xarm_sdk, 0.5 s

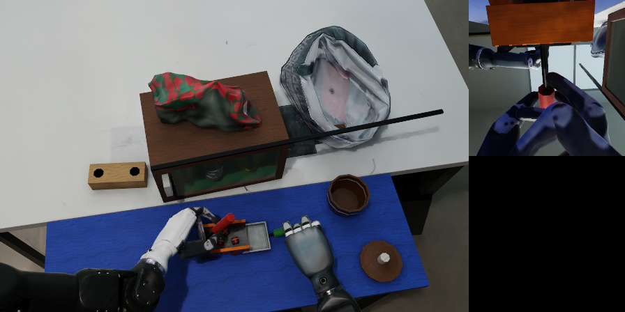R 428 -117 29, 50 51 -70, 61 36 70, 15, tips -74 91 151, -80 131 160, -83 101 130, -110 121 131, -97 103 84. L 423 38 102, 4 -99 -10, 100 4 5, 16, tips 65 100 153, 69 141 158, 74 111 130, 101 133 132, 88 112 84. Camera 140 38 957, 46 -5 -89, -11 -99 0
right.set_servo_cartesian([428.3, -117.4, 29.3, 134.8, -7.3, 127.9])
right.set_gripper_position(155)
right.move_thumb(-74.0, 91.3, 150.5)
right.move_index(-79.9, 131.3, 159.5)
right.move_middle(-82.8, 101.3, 129.7)
right.move_ring(-110.3, 120.9, 130.8)
right.move_little(-96.5, 103.3, 84.4)
left.set_servo_cartesian([422.9, 38.4, 102.2, 154.8, 83.4, 67.2])
left.set_gripper_position(160)
left.move_thumb(65.0, 100.4, 153.4)
left.move_index(68.5, 140.7, 158.2)
left.move_middle(73.8, 110.8, 130.0)
left.move_ring(101.3, 133.0, 132.4)
left.move_little(88.5, 111.9, 83.8)

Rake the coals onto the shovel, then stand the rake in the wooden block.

right.set_servo_cartesian([429.3, -114.5, 29.3, 135.0, -7.6, 127.5])
right.set_gripper_position(0)
right.move_thumb(-74.0, 91.4, 150.5)
right.move_index(-79.8, 131.0, 159.5)
right.move_middle(-82.8, 101.3, 129.6)
left.set_servo_cartesian([423.1, 10.1, 101.8, 152.9, 83.1, 65.1])
left.set_gripper_position(0)
left.move_thumb(65.0, 100.2, 153.5)
left.move_index(68.5, 140.8, 158.3)
left.move_middle(73.7, 110.7, 129.9)
